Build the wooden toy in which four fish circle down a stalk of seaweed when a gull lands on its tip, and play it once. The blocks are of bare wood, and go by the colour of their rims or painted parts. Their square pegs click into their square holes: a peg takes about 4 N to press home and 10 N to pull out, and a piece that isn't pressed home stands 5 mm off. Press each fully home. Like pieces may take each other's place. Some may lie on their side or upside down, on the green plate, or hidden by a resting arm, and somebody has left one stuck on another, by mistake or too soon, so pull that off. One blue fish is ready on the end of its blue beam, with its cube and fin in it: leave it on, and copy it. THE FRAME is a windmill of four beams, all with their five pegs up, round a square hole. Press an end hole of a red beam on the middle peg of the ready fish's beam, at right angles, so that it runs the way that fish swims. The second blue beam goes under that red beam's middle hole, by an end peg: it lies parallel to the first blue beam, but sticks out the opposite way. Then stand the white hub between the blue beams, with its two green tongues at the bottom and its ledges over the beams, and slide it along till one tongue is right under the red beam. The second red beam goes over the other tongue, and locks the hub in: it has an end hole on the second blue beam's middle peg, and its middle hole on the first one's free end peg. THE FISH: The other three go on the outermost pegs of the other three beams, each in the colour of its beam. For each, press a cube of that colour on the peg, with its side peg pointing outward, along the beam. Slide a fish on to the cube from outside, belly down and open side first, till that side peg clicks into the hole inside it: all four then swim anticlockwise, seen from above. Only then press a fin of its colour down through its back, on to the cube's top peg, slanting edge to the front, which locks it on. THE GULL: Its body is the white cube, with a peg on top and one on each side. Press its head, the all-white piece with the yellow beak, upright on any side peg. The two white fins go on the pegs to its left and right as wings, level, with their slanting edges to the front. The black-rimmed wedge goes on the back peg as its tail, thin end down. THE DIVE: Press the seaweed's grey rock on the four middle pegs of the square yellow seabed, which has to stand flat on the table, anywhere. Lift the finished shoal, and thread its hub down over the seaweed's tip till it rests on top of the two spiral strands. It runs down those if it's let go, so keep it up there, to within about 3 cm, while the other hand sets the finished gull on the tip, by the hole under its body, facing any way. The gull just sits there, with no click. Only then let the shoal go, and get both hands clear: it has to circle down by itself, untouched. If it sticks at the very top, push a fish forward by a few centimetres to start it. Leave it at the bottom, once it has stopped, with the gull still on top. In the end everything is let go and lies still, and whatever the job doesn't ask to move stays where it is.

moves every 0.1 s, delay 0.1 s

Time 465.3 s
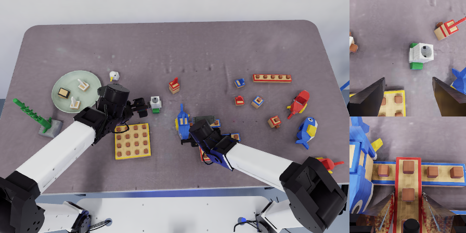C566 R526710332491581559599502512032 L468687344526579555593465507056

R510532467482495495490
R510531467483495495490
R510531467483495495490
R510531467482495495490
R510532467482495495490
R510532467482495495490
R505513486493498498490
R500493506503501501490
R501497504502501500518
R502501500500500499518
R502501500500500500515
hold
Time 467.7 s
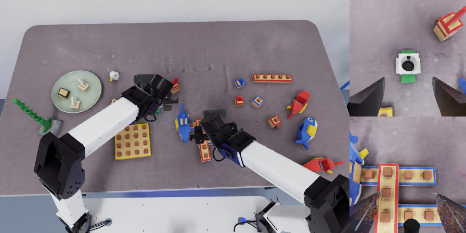C566 R536699333495583556599499511068 L482693353499587550600498505056

R553492543492500496500
R553496543492500497500
R552498542492500498500
R552499543492500499500
R552500543492501500500
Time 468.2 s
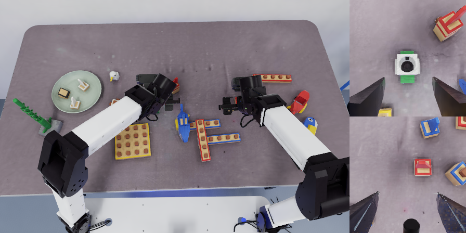C566 R562695355501588547600496506069 L483694353498587549600500505056

R552502542492501500500
R551504542493501501500
R550506542494501502500
R548509540495501503500
R545512537495501504500
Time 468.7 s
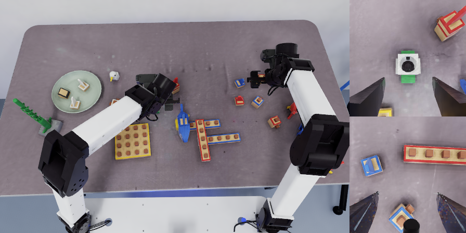C566 R588694378502592540600497501069 L483694353497587549600500506056

R531512527496500503500
R520510518498500502500
R506506508
R499505502
R497505499
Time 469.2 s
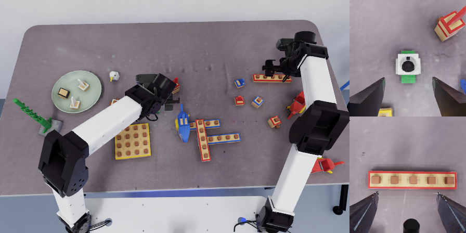C566 R601697389501592539600499499069 L483694353497587549600500506056

R498505499
R497505499
R497505499
R498504499
R499502500
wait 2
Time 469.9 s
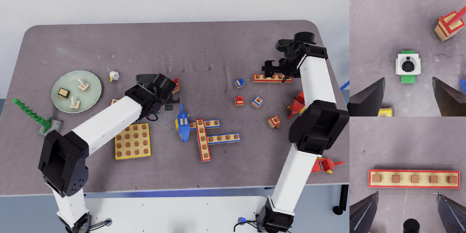C566 R601698389500593538600500499069 L483694353497587549600500506056

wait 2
L501504503
L501508506501500500500
L501516512
L500522515502500499500
L499523514
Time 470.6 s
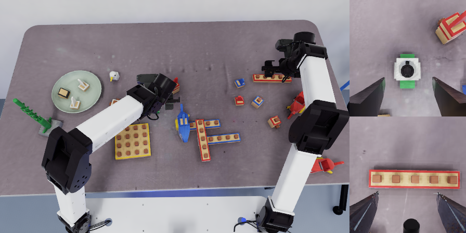C566 R601698389500593538600500499069 L483698356497587550600500507056

L501520511
L502513508
L502510504
L502505501500501500460
L502503500499501500460
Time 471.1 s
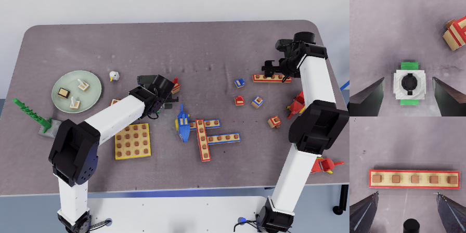C566 R601698389500593538600500499069 L482705360496586551600500508050

L502501499499501500460
L502501499500501500469
L502501499500501500469
L502501499500501500469
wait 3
L500496498499501500490
L500492497
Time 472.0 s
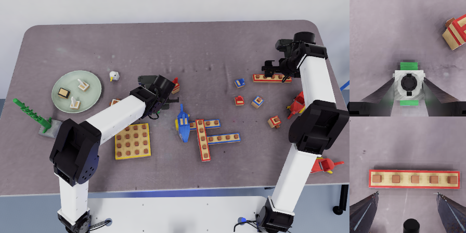C566 R601698389500593538600500499069 L482705360496586550600500507031

L503476494497504501490
L507461493497507502490
L517446488498516502490
L525442482497522503490
L538444477497531504490
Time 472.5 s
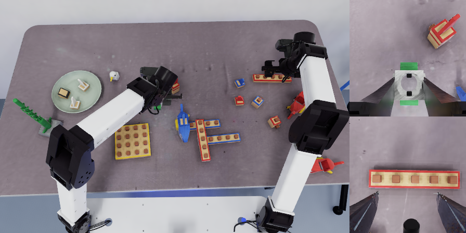C566 R601698389500593538600500499069 L487690358501588548600502494031

L544449474497537504490
L554464470498545504490
L560476467500550504490
L564493466503552503490
L565502467505552501490
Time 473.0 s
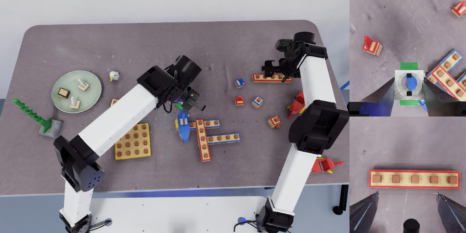C566 R601698389500593538600500499069 L512671346527588538575505434031

L562520472507547500490
L557533476508542498490
L544544483506532498490
L534548487505525497490
L520541493503514498490
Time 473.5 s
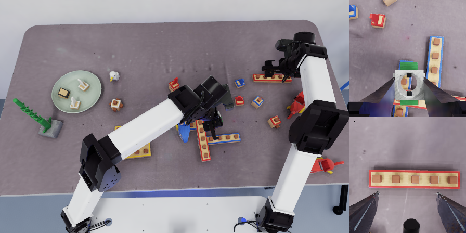C566 R601698389500593538600500499069 L537686333546586520521512403031

L512533496502508498490
L506520498500503498490
L503513499
L502505499
L502500499
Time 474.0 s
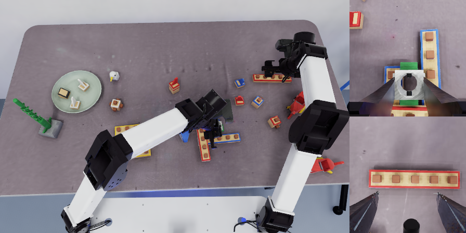C566 R601698389500593538600500499069 L540699332548586517512514402031

L502498500
L502498500
L502498500
L502498500
L501498500
L501498500
